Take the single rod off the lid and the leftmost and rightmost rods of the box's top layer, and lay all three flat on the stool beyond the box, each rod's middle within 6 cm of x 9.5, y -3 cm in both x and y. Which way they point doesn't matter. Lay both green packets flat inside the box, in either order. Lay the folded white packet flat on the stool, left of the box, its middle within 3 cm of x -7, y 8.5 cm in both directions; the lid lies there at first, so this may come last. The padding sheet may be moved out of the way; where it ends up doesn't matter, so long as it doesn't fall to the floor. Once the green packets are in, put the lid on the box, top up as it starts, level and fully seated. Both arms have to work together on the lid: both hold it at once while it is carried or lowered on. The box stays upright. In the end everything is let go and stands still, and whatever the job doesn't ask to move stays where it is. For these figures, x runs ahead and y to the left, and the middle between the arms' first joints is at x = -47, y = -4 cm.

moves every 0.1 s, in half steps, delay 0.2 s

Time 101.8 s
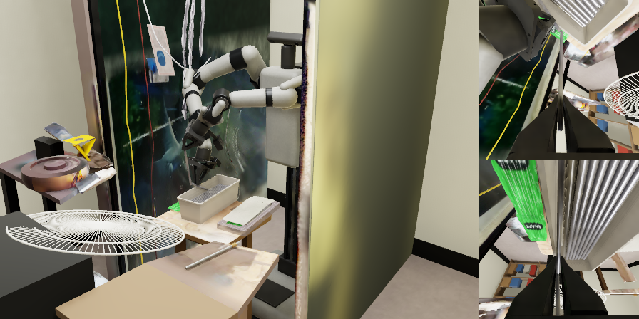C520 R457686695478592468583500445007e452602789 L446645680442579520497523403007e554588671

L487458441477472511494
L490470456484482508494
L492478471490492506494
L493484478493494504494
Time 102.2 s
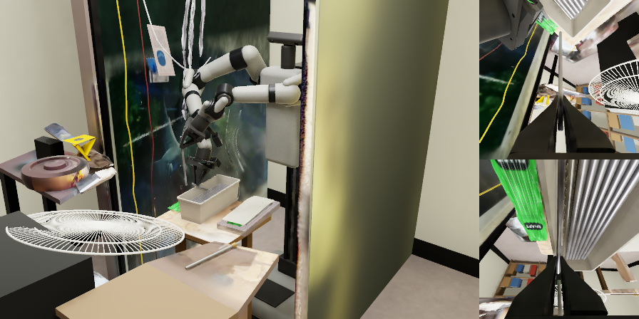C520 R457686695478592467583500445007e452602789 L445641675438578504510513401007e556586670

L493484478493494504494
L493484478493496504494
L493482478493496504494
L494486482493496502494
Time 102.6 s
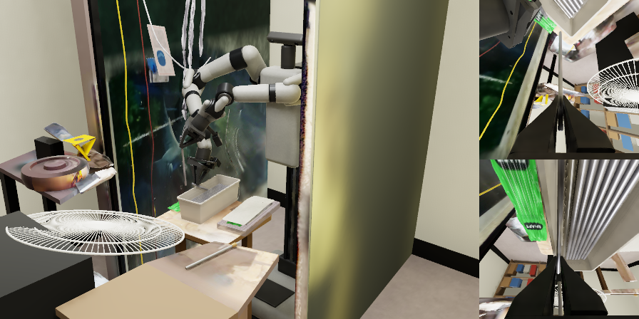C520 R457686695478592467583500445007e452602789 L445640675437578504510513401007e557585670

L497492487495496503494
L498496493
L499498494
hold
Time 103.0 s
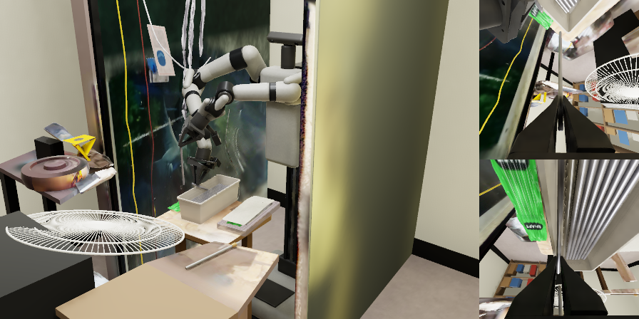C520 R457686695478592467583500445007e452602789 L444639673436577501512511401007e557584671

hold
Le495472511
Le490446522
L500494498e484434531
L494488501e480432538
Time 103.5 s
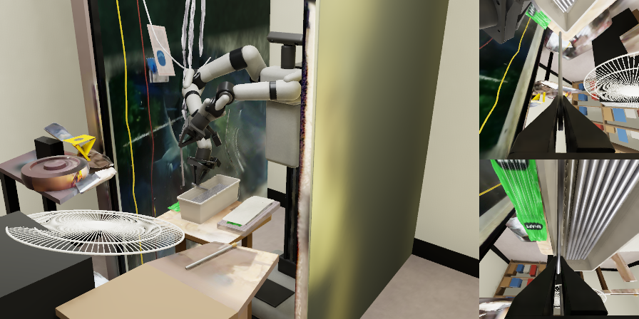C520 R457686695478592467583500445007e452602789 L445640672437578500512510401007e556580672

L495490505e474430547
L499494494e471430553
L502492484e469432560
L500490482e473446551
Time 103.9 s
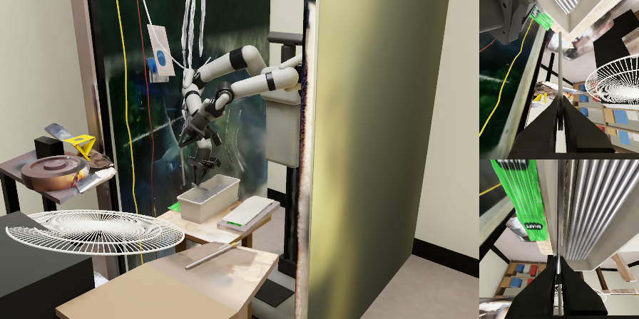C520 R457686695478592467583500445007e452602789 L445640674437578502511512401007e553571678

L499488485
L502492484
L508502483
L505502489
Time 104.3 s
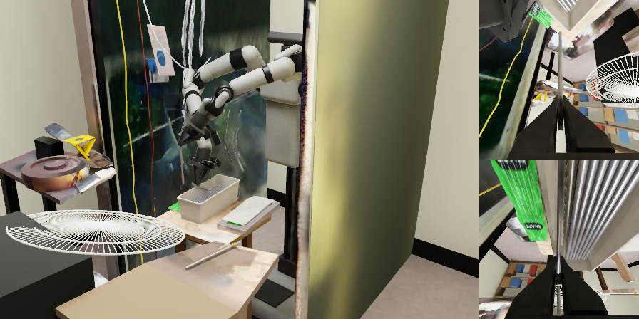C520 R457686695478592467583500445007e452602789 L444639674436577501511511401007e550565683

L501500494
hold
L502504499
L503502497
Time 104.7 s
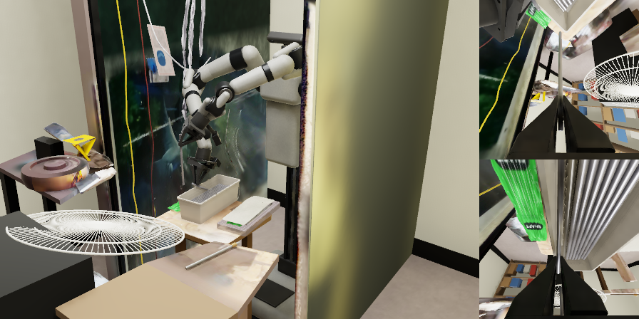C520 R457686695478592467583500445007e452602789 L444639672436577500512510401007e550563684

hold
hold
hold
L516500485502490492494
